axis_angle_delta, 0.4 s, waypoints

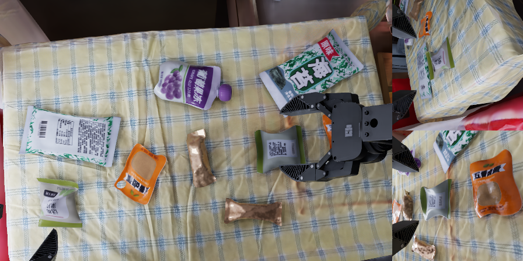R 284 -109 61, 13 59 -80, -99 13 -6, 76. L 206 271 82, 63 -37 -68, 50 86 0, 79. Camera 154 38 923, 19 -2 -98, -10 -99 0

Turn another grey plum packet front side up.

right position: 0.1 0.1 -0.4; rotation: 0.33 0.34 0.88 9.9; gripper: 7.6
left position: 0.0 0.0 0.0; rotation: -0.99 -0.13 -0.03 0.4; gripper: 8.0
